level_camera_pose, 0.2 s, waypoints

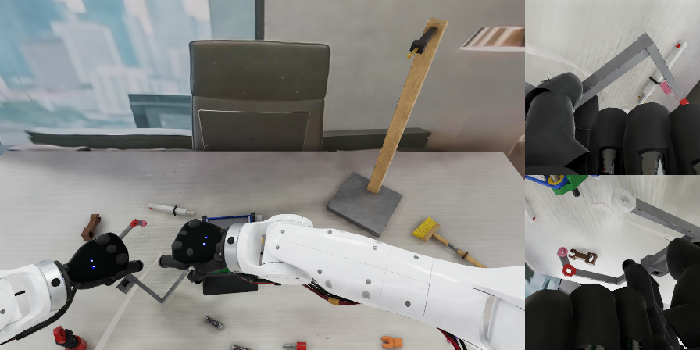R -152 579 295, -36 92 -18, 79 20 -57, 22, tips -16 -132 191, -8 -160 191, -19 -117 104, -8 -115 99, 5 -116 88. L -285 630 313, 7 99 14, 52 -15 84, 5, tips -8 150 193, -7 158 186, -13 122 113, 1 121 103, 13 122 90. Camera 695, 0 73 69, 100 0 0
R462645324464592482579520443022t500500500i500500500m500500500r500500500l500500500 L429657328507599514552485584005t500500500i500500500m500500500r500500500l500500500

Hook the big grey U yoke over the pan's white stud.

R462645324464592482580520443021t500501500 L431657329507599514554484582000
